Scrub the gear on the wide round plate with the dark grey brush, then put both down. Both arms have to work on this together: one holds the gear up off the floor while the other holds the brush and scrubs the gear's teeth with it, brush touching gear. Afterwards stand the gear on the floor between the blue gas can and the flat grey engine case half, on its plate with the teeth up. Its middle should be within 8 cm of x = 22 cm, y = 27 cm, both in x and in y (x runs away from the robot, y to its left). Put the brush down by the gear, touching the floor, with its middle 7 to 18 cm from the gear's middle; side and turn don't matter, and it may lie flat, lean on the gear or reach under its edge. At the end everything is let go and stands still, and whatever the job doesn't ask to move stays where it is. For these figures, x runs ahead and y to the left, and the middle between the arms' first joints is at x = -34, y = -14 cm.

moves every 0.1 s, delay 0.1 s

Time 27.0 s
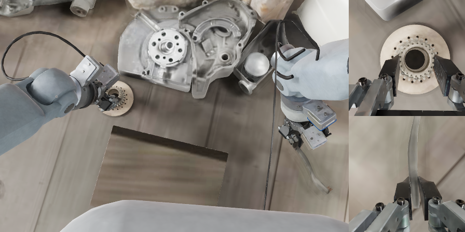C573 R578786315517593468411500454010e578632309 L463791352529591529571500430038e394667275

R495474502500518500491 L502488503
R494475503500518500491 L502488504e495490505
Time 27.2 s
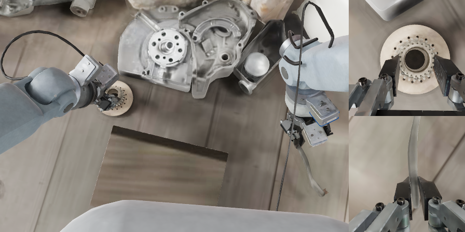C573 R578782315513593466407500464010e581629309 L463790352529591529571500430038e394666275

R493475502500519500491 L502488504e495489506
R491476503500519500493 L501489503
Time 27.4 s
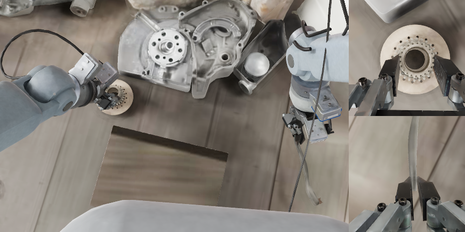C573 R576777316509593465403500477004e583625309 L464788352529591529571500430038e393665275

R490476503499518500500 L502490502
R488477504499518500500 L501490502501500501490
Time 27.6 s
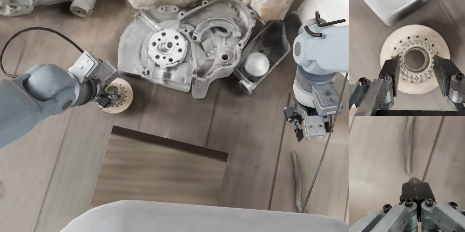C573 R574773316503593464400500491000e585621308 L464787352529591529571500430038e392664276

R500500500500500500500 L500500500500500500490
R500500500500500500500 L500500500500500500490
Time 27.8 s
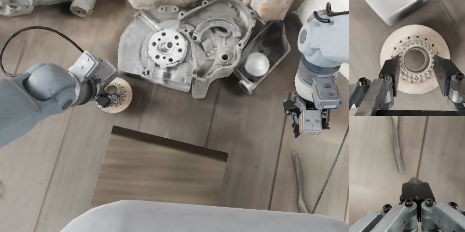C573 R573769318501593463400500499000e585618309 L464786352528591529571501430038e392663276

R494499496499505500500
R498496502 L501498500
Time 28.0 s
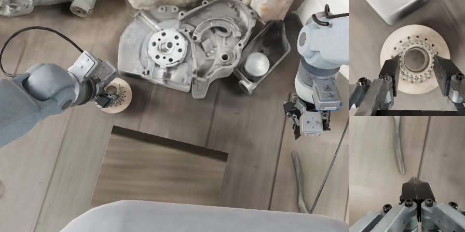C573 R572770317500593463400500500000e585619309 L463786352528592529571501430038e392663276

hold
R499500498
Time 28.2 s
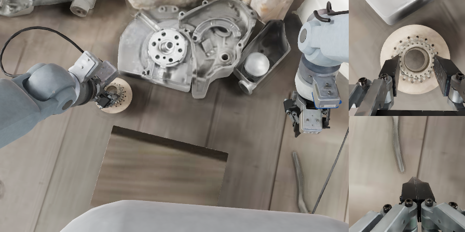C573 R572769318500593463400500502000e585618309 L463786352528592529571501430038e392663276

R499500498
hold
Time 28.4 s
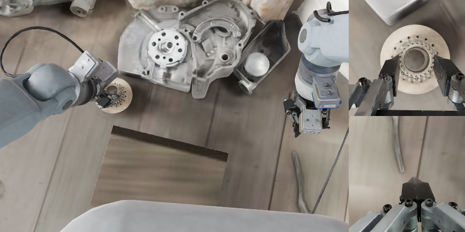C573 R572769318500593463400500502000e585618309 L463786352528591529571501430038e392663276

hold
hold
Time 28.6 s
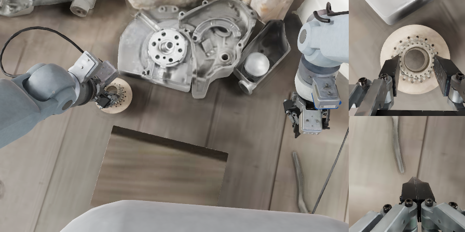C573 R572769317500593463400500502000e585618309 L463786352528591529571501430038e392663276

R504509494499497500514
R508518488498495500511
R509524482497495501528
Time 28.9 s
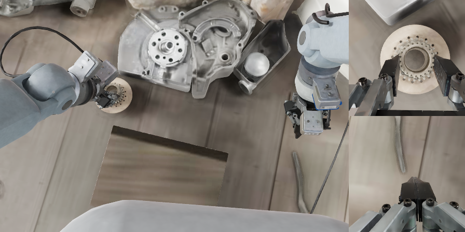C573 R573771316501593463400501499006e585620309 L463786352528591530571501430038e392663276

R510523482497495500520
R510519485498496500514
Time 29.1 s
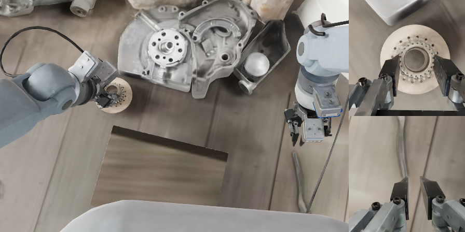C573 R575775313502592461400500495021e584623308 L463786352528591530571501430038e392663276

R507516488498497500500
R505511493
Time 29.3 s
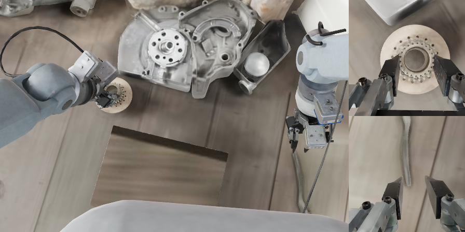C573 R576778310503592460400500492029e584626308 L463786352528591530571501430038e392663276

R505509494499499500511
R504508495499498500511
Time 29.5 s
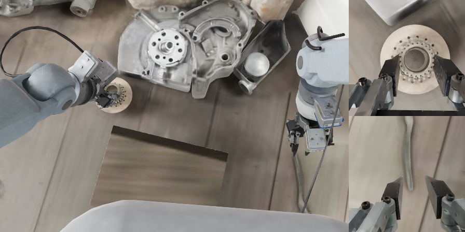C573 R577780309504591459400500491031e584628308 L463786352528591530571501430038e392663276

R504508494499498500508
R503507494
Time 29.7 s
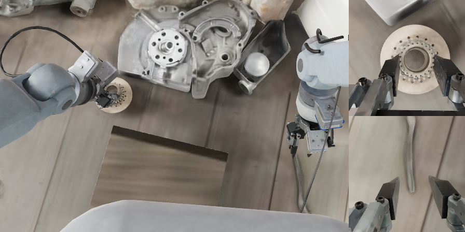C573 R578782308504591459401500489038e584630308 L463786352528591530571501430038e392663276

R503507495499499500500
R503507495
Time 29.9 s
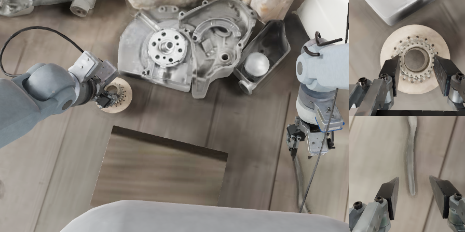C573 R579783307505591459401500488039e584631308 L463786352528591530571501430038e392663276

R503507495499499500500
R502504497
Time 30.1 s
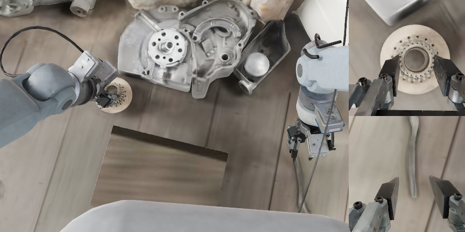C573 R579784306505591458401500488039e584632307 L463786352528591530571501430038e392663276

R501502499
hold
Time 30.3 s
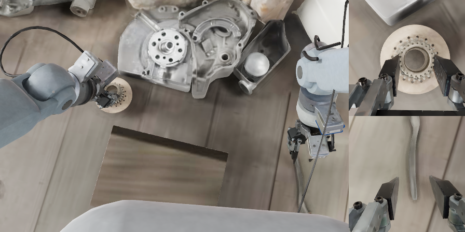C573 R579785306505591458401500487039e584632307 L463786352528591530571501430038e392663276

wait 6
R500503499500500500493
R500506499500500500493
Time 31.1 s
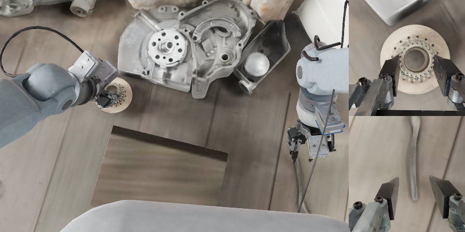C573 R579785306505591458401500487039e584633307 L463786352528591530571501430038e392663276

R500508499500500500495
R500508500
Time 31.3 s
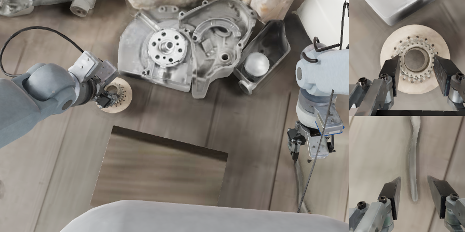C573 R579786306505590458401500487034e583634307 L463786352528591530571501430038e392663276

R500507501
R500507501
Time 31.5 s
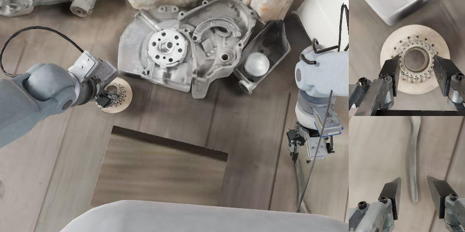C573 R579788306505591458401500487034e583635307 L463786352528591530571501430038e392663276

R501507500
R500507499
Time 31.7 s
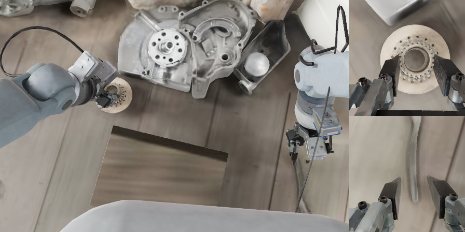C573 R579789306505591458401500487034e582637307 L463786352528591530571501430038e392663276

R500508500
R500507500
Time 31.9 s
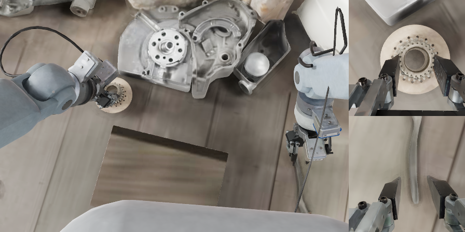C573 R579790306505591458401500487034e581638307 L463786352528591530571501430038e392663276

R501507500
R501507500
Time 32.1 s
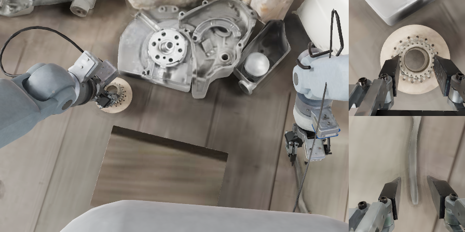C573 R579792306505590458401500487034e580640307 L463786352528591530571501430038e392663276

R499507500
R500507500
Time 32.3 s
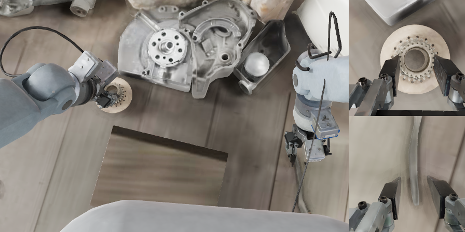C573 R580793306505591458401500487034e579641306 L463786352528591530571501430038e392663276

R500505500
R501506500
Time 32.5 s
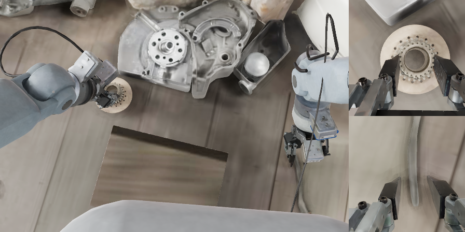C573 R579794306505591458401500487034e578642306 L463786352528591530571501430038e392663276

R500507500
R500505500
